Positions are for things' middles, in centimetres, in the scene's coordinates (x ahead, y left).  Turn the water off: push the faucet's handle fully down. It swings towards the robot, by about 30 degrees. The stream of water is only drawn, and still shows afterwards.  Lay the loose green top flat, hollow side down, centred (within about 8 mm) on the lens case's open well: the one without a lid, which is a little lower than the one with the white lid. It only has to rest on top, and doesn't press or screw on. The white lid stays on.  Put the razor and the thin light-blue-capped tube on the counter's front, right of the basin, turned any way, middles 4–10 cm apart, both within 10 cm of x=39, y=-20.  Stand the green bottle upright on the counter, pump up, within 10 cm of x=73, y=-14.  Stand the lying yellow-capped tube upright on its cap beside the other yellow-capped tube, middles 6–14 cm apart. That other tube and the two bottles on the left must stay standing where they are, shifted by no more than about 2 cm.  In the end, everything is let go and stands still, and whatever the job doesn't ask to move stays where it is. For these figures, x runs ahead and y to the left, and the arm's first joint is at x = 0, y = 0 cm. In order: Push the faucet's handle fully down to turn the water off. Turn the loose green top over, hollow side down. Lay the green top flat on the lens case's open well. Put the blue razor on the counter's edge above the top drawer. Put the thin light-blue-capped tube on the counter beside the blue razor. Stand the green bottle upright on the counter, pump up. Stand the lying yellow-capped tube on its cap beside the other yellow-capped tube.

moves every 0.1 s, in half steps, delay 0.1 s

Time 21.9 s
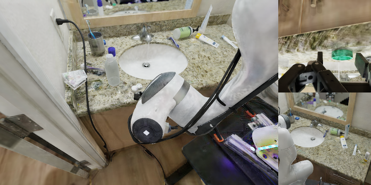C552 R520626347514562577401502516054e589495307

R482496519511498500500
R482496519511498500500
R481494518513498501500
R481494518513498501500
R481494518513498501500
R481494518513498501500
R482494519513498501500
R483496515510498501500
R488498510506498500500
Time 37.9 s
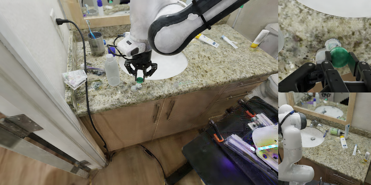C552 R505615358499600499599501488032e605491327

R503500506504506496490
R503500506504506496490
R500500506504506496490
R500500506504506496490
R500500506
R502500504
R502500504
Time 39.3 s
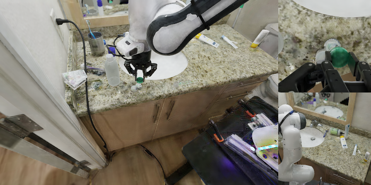C552 R505615358500600500599500485032e604491327

R503502506
R503502506
R502502504
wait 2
R499510504
R497520506
R496526504
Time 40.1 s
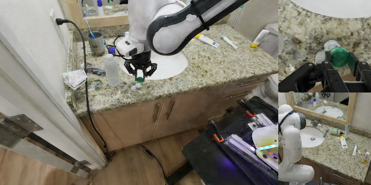C552 R505615359501600500599499485032e603491327

R494530503
R492526503
R490524505
R489520503
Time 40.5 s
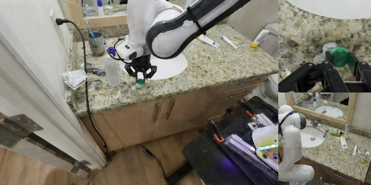C552 R506619359503600500599497485032e602493328

R487520505
R487518505502500507490
R487520505502500507490
R489514503502498507490
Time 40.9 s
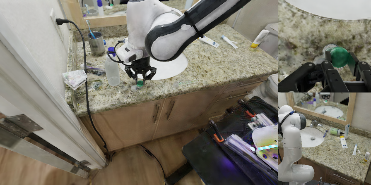C552 R506622359503600500599497485032e601494329

R490510505502498507490
R489506503502498507490
R490502505503498506490
R490502505503498506490
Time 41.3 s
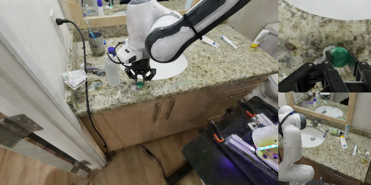C552 R506623359503600499599497485032e601494329

R490502505503500506490
R490502505502500507490
R490502505502500507490
R490502505502500507490
R490502502502500507490
R490502502502500507490
R494504500
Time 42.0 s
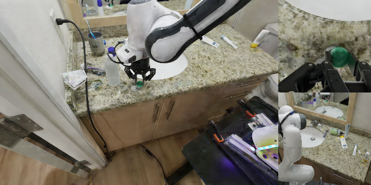C552 R505623359502600500599498485032e600495329

R497504500
R497504500
hold
hold
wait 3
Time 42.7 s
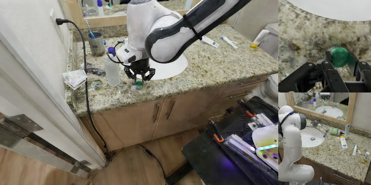C552 R504623359501600500599499485032e600495329

hold
R504502498
R506502500
R506500500
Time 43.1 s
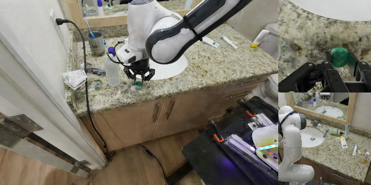C552 R504623359500600500599500485032e600495330

R504498501
R504498501
R504498501501500499532
R504498501501500499532
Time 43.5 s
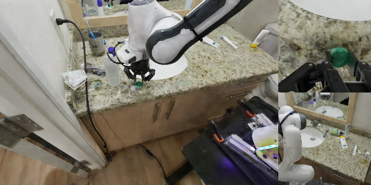C552 R504624359500600500599500485032e600495330

R504498501501500499532
R503496500500500500525
R501494501500500500515
R499494501500500500506
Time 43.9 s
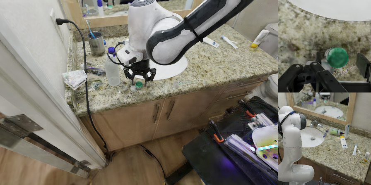C552 R505624359500600501599500485061e600495330

R499494501
R499494501
R500494503
R499494501
R499494501
R499494501
R499494501
R500494503
R499494501
R499494501
R499494501
R499494501
R499494501
R499494501
R501496501
hold
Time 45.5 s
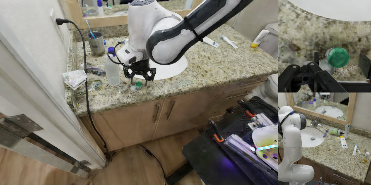C552 R504624359500600501599500485064e601495329

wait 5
R503476497499502499500
R503454497499504499500
R507414504499514501500
R513382507496522502500
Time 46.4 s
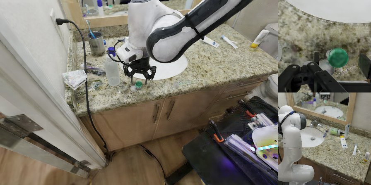C552 R504621360499600502599501484064e602493328

R525372523496536504500
R537376537496546504500
R547398547495552506500
R554418551493554504500
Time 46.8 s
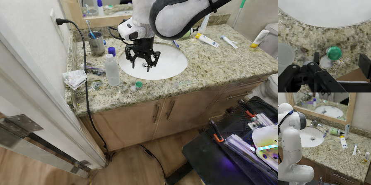C552 R507603366497600502595504468064e609487323

R555432552493554504500
R557438553493554504500
R555438552495554506500
R555436552493556507500
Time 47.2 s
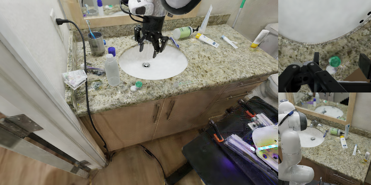C552 R514591377494600503582507444064e615483320

R554438551493556507500
R553438552493556507500
R553444552493554507500
R550448552493554507500
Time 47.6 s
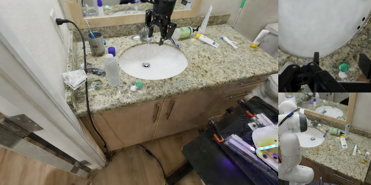C552 R522582388491599505563509423064e620481317

R547456552493554507500
R544460555492556509500
R543468557492556509500
R541472558492554509500
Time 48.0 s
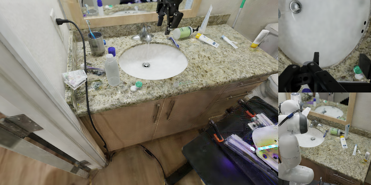C552 R530575398489599507539511409064e623479316

R540480560492554509500
R539486561493554510500
R537494563493554510500
R536500567495554511500
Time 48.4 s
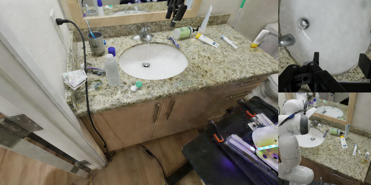C552 R538572408488599510513511401064e625479316

R533508570495554511500
R529516574496554513500
R526528577496554513500
R525538581498554514500
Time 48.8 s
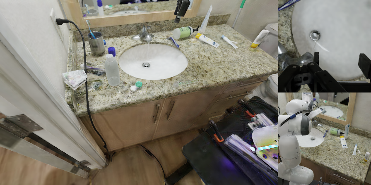C552 R547572418487598512485510402064e626479318

R525546581498554514500
R525552584496554513500
R513542562496540510500
R512542563496538510500
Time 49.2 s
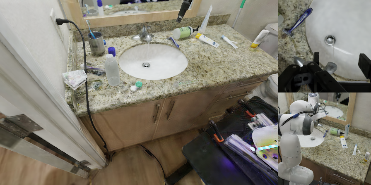C552 R554577428487598515459509409064e626481322

R513542568499542510500
R506534558499534510500
R513542565500536508500
R516546570499542510500
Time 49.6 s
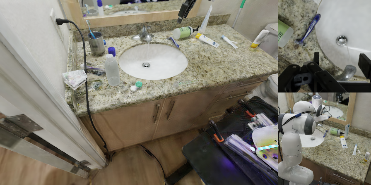C552 R559581436487598517443506418064e626482327

R509540558499532507500
R512544560499534507500
R510544559499534507500
R509542555500534506500
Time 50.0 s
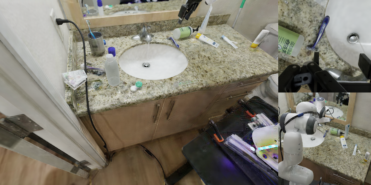C552 R563586442487597519429504430064e625485331

R506546549500530506500
R500546541500526506500
R495542534502524504500
R494538530502520504500
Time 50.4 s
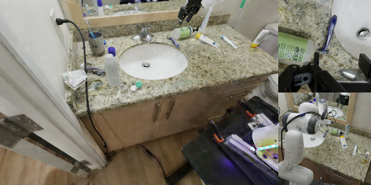C552 R566591447487597520419502442064e624487335

R492532526501516501500
R491530522501514501500
R489530517501512501500
R488532516501510501500
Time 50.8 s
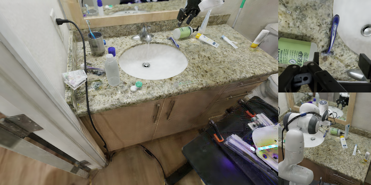C552 R567594449488597521414500449064e623488336

R488532513501510501500
R489528512503508500500
R489522512
R490518510
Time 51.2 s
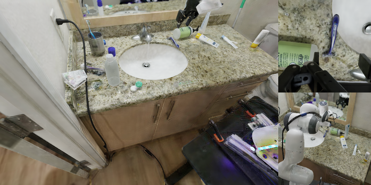C552 R566596450488597521412499453064e623489337

R492516509
R493514510
R493514510
R493514510
R493514510
R492514509
R493514507
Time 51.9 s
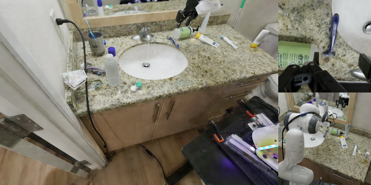C552 R566597450488597522412499453064e622489338

R495512506
R496506507
R499504507
R499502507
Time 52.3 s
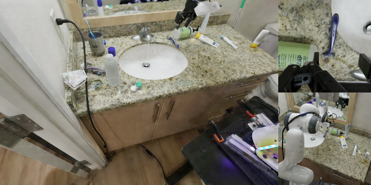C552 R565598450488597522411500453064e622490338

R497502506
R497502506
R497502506
R497502506
R497502506
R497504506
R497504506
R499504504
hold
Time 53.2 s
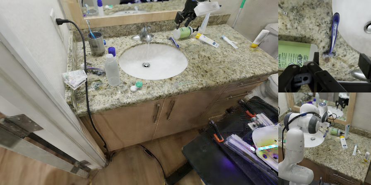C552 R565598450488597523412500453064e621490338

hold
hold
hold
R499522501494500497474
R497542503490500496474
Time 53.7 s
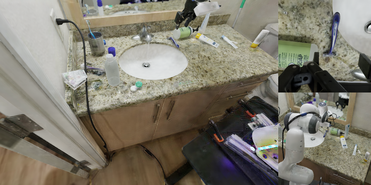C552 R565599451488597523411500453063e621490339

R496570502483500492476
R496588502480500489487
R494592503477500487500
R496586504478500488500
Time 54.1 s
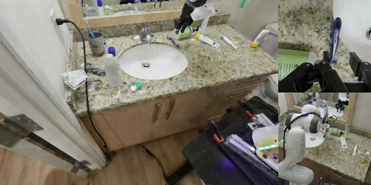C552 R565608451491598517412500453037e619495344

R496568504481500491500
R497554503484500493500
R499540501487500493500
R501530499489500495500
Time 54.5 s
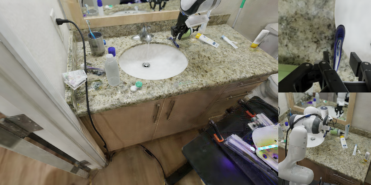C552 R564620452495599510412500453038e615502350

R501520496490500496500
R503516494491500497500
R504514493491500497500
R503512491494500497500
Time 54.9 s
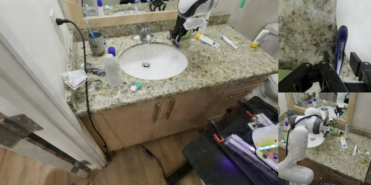C552 R564624453496600508412500453038e614505353

R503512491494500497500
R503514491494500497500
R504512493
R504506493
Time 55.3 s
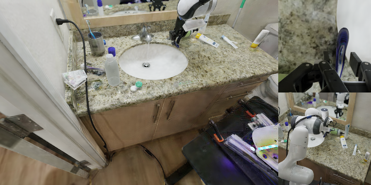C552 R564626453497600507412501453038e613506353

R503502494
R503498494
R503498494
R503498494
R503498494
R504496493
R504496493
R504496493
R503496491
R503496491
R503498491
R503498491
R504498493
R504498493
R504498493
R503498491
R503498491
R503496491
R501496493
R501496493
R503496494
R503498494
R504498493
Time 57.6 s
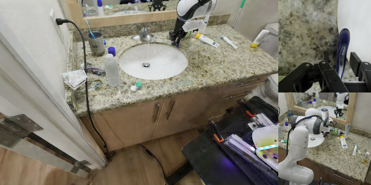C552 R564627453497600507412501453038e613507354

R503498491
R503498491497500500462
R503498491497500500462
R503498491497500500465
R503498491496500499475
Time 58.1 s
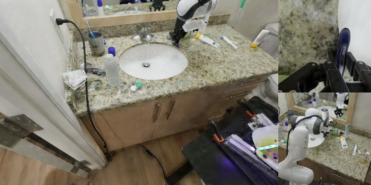C552 R564627453497600507412501453020e613507354

R503500491496500499485
R503500491496500499486
R503500491497500500486
R503500491497500500486
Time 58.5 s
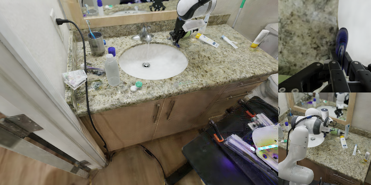C552 R564627453497600507412501453014e613507354

R503500491
R503500491
R503500491
R503500491
R503500491
R503500491
R501500493
R501500493
R500500494
R500500494
R500500494
R500500494
R500500494
R500498494
R498498496
R498500496
R500500497
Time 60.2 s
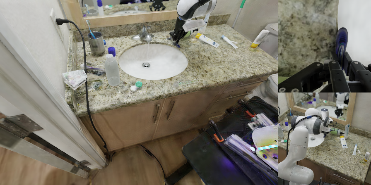C552 R564627452498600506412501453014e613507354

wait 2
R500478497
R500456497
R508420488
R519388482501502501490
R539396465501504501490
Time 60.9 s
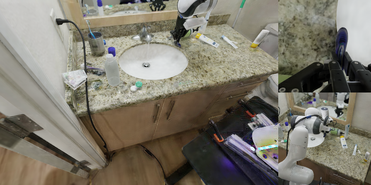C552 R565622451498600505412501453014e614504352

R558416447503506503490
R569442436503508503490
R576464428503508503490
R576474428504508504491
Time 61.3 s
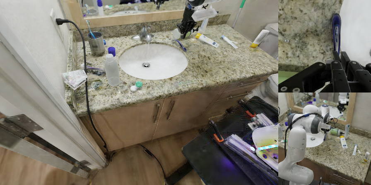C552 R572611445499600503411501455005e619495345

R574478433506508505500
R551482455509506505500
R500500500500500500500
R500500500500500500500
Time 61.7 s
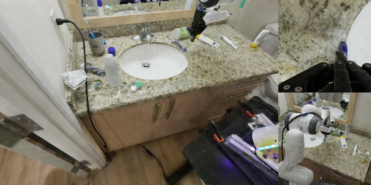C552 R583610435500600502409501458000e624488337

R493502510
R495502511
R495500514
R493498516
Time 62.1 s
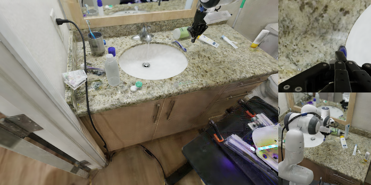C552 R583610433501600500409501458000e624488337

R493498516
R489482523504500501538
R485466530504500501538
R470440543506494503535
R456418555506488503526
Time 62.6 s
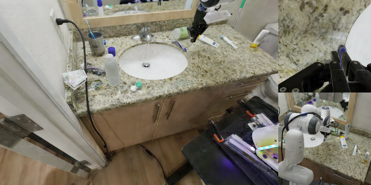C552 R583609434501600500409501458017e624488337

R437406567507482504517
R424402574509476505507
R430436569509474505500
R442472561506476505500
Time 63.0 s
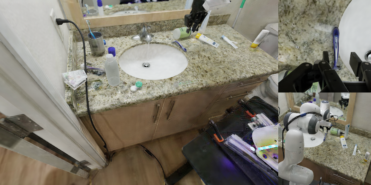C552 R576596440499600503412501452038e623488337

R455502554504480504500
R465516549504482504500
R472514542504486504500
R477512536504490504500
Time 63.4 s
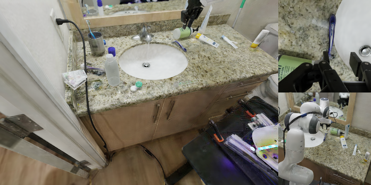C552 R571595444498600504416501445038e622490339

R481510532506490505500
R483512530506492505500
R483514530506492505500
R483512530507492507500
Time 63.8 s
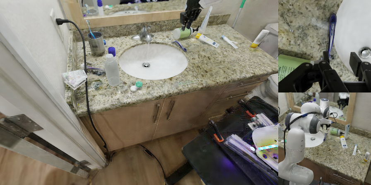C552 R570597444499600503418500443038e621491341

R481508532509492505500
R481504532509494505500
R481500532509496505500
R484498532509496505500
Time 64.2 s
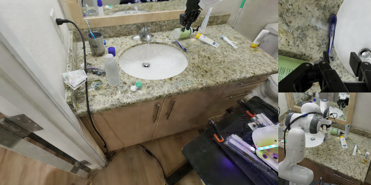C552 R570598444499600502418500442038e621492341

R484498532509496505500
R484498532509496505500
R484498532509496505500
R484498532509496505500
R485500527506496505500
R489502520504496504500
R493502513
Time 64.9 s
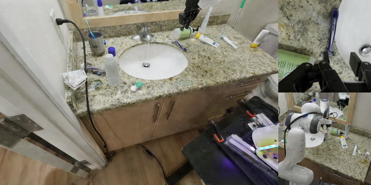C552 R569598447497600505419501441038e621492342

R496500507
R496500504
R496498504
R497498503
R497500503
R497500503
R497500503
R497500503
R497500503
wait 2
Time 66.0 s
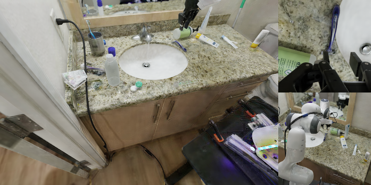C552 R569598448497600506420501440038e620493342

hold
hold
hold
hold
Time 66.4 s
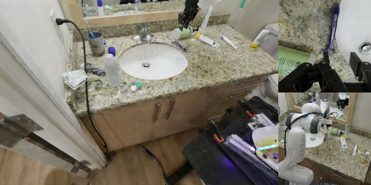C552 R568599448496600506420500440038e620493343

R500520500500504500500
R503542500
R504570501500508500500
R507590498500512500500
R508596497499514499500
R510588495499514499500
